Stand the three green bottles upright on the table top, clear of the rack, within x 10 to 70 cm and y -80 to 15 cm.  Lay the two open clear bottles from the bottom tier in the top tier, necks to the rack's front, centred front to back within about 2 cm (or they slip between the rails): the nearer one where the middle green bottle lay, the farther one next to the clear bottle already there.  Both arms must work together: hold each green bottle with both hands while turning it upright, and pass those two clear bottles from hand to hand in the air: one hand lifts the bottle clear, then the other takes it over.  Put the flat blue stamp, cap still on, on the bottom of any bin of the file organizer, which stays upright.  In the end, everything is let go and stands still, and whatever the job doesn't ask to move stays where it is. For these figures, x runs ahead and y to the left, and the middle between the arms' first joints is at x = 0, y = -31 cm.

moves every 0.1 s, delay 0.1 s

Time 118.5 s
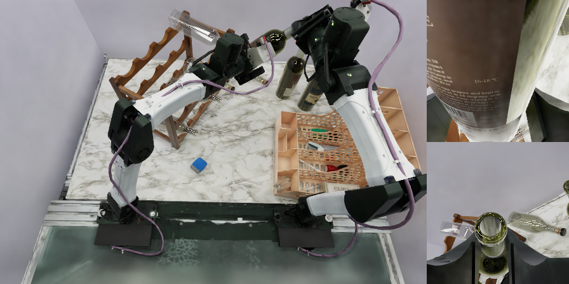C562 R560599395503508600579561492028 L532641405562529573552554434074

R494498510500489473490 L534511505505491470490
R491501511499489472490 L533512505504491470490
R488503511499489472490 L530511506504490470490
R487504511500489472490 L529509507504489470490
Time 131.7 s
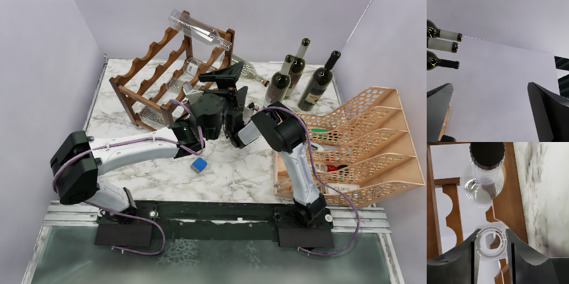C562 R508696410492517598504598483030 L520620367529497596474404505088

R501501500500500499472
R505492497498500496490
R510483494496500492490
R518475490495500490490
R526468485494500488490
R536468480496501490490
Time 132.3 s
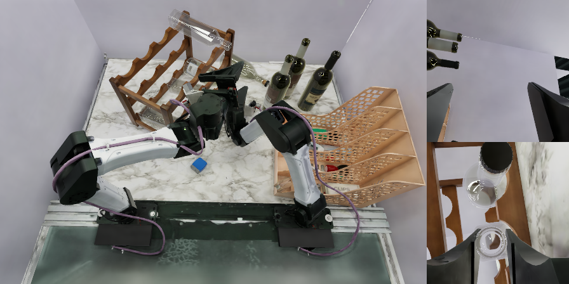C562 R510694409493521598508598479030 L520620367529497596474404505088

R542470477498501493490
R545472475500501496490
R545470475501500497490
R543466475502500498490
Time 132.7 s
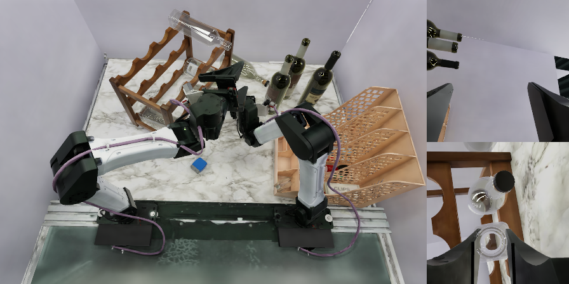C562 R524688403497527596516595473030 L520620367529497596474404505088

R543461475502500498490
R544456474503501498490
R545453472503501498490
R545452471503501498490
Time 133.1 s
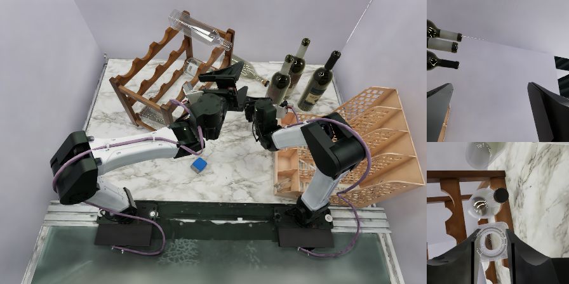C562 R538682395500531595521593470030 L520620367529497596474404505088

R544451471503501499490
R542450471504500499490
R539448472505500500490
R521429476510500505490
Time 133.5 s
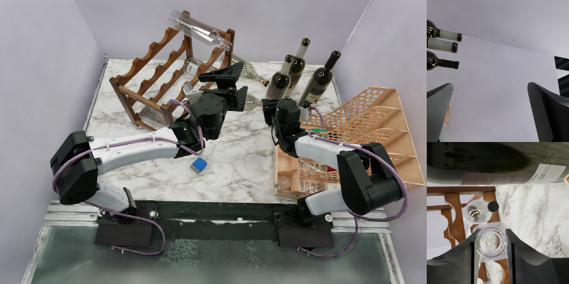C562 R555675384507537593529588462030 L520620367529497596474404505088

R503409480516500509490
R486393485521500513490
R477379490524501515490
R473369492527502517490
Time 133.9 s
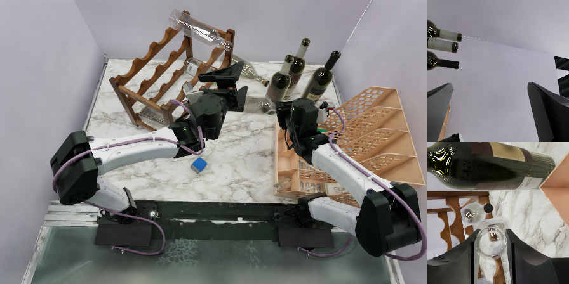C562 R562666376512540591533585458030 L520620367529497596474404505088

R477367490528505518490
R484370488528508519490
R488375486527509520490
R492389487525509520490
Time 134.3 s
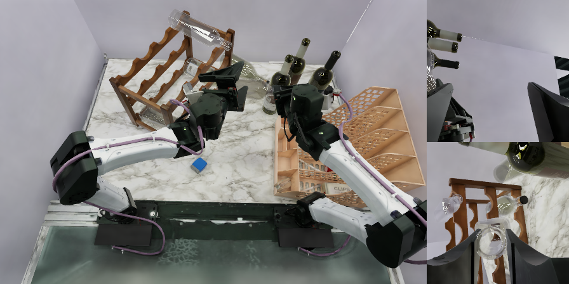C562 R553638373510529595535589469030 L520620367529497596474404505088

R496400488523508521490
R500420492521507520490
R502436495519505520490
R502447497517504520490
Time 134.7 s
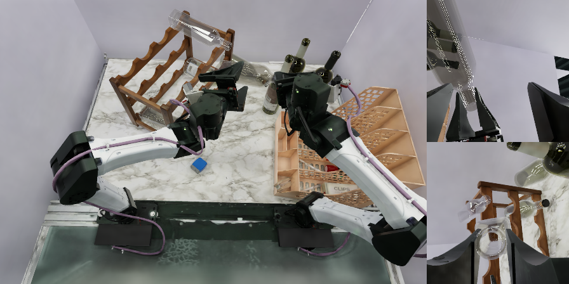C562 R551623371514522597533591475030 L520620367529497596474404505088

R499449497517502520490
R498447498518502520490
R497445498519502521490
R497445499519501521490
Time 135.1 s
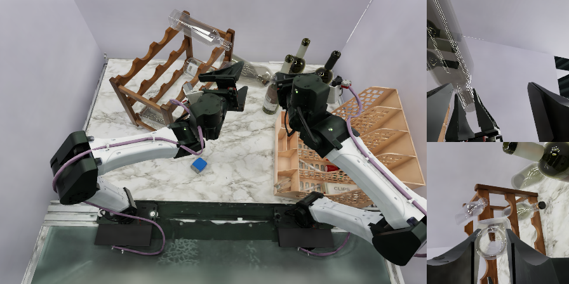C562 R552624370516523596534590473030 L520620367529497596474404505088

R498447499518501520490
R499451500517501518490
R498460501515500514490
R497472503511500510490
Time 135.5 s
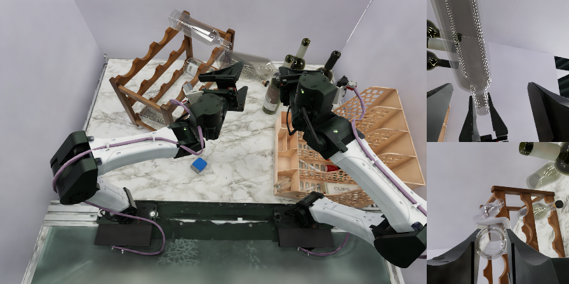C562 R552616369515516598524595481030 L520620367529497596474404505088

R496483504507499506490
R496491504504499503490
R496495503503499501490
R497497503
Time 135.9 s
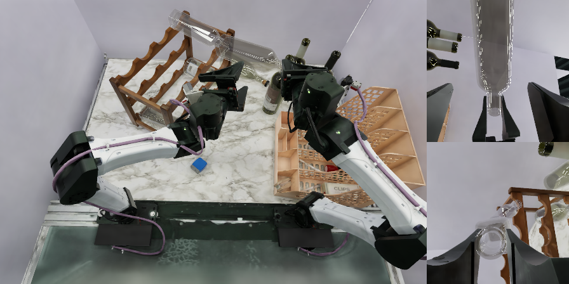C562 R552611369515510598517598487030 L520620367529497596474404505088

R497500503
R497504502
R497506502498499498490
R498507501498499497490
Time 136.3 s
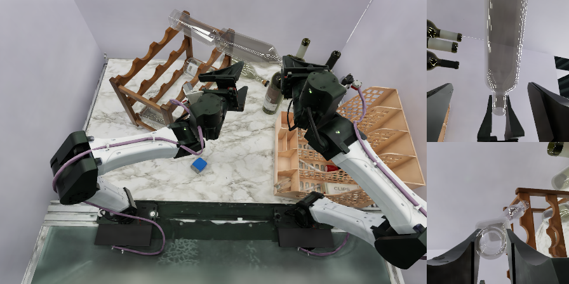C562 R551609370515507599515598491030 L520620367529497596474404505088

R499506500498499498490
R500505500
R500504500
R500504500
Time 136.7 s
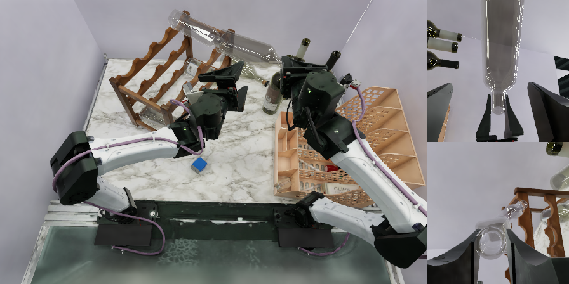C562 R551609370514508599516598490030 L520620367529497596473404505088

R501504500
R501504500
R501504500
R501504500 L506496507501502500500
R501504500 L511492514503505499500
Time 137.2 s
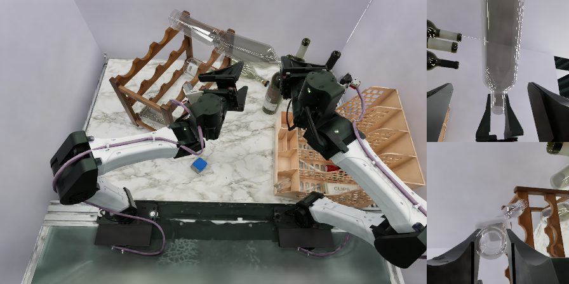C562 R551609370514508599516598490030 L520620367529497596473404505088

R501503500 L515490524504506500500
R500502499 L519491529504507500500
L521493530504508501500
L522493529504508501500
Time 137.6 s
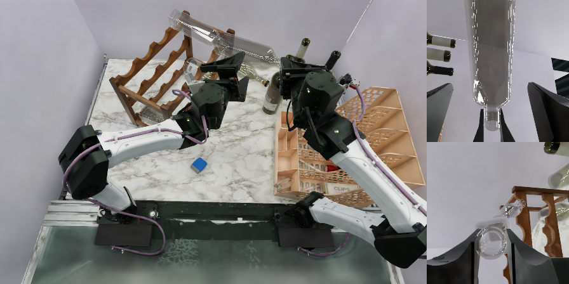C562 R551610370514509599517598489030 L522618376529494595472404503088

L522493529504508501500
L522492529504508501500
L518492527503507501500
L514493525503505500500
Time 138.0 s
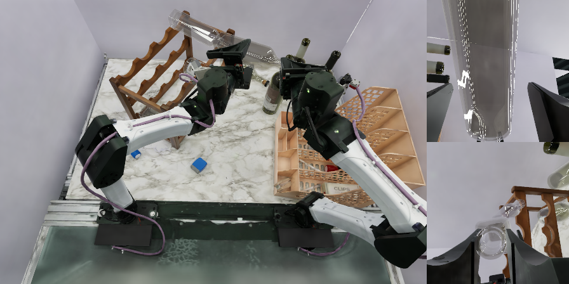C562 R551610370514509599517598489030 L526616387532492594473404501088

L511496514502504500500
L510499505501504501500
L509501499500504501460
L508499498500504501460
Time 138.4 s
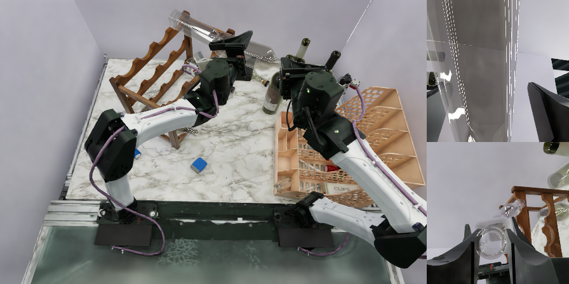C562 R551610370514509599517598489030 L528615392532490594472404499082

L508499498500504501460
R501502500 L507496497501503500460
R501502500 L507496497501503500460
R500502500 L506497497501503500460
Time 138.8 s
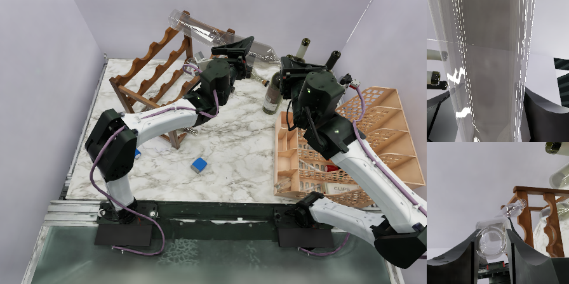C562 R551610370514508599516598490030 L528616392533491594473404500056

R500503500499500499527 L505497497
R499503501499500499527 L504498497
R500503501499500499525 L504498497
R499510501496500495500 L501494498
